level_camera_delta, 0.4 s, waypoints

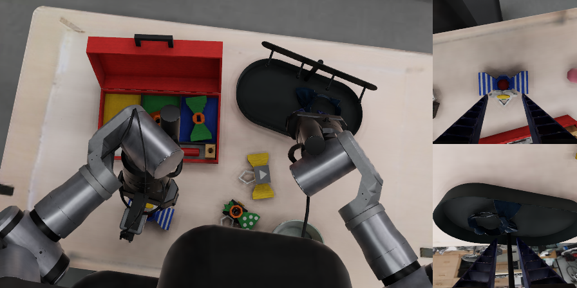R 206 1155 284, 5 89 46, -99 0 11, 33. L -146 1148 83, -12 93 -36, -96 -1 29, 57. Camera 1222, 0 98 18, 100 0 0

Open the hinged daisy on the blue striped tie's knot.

R500500500500500500501 L501499496549501484501
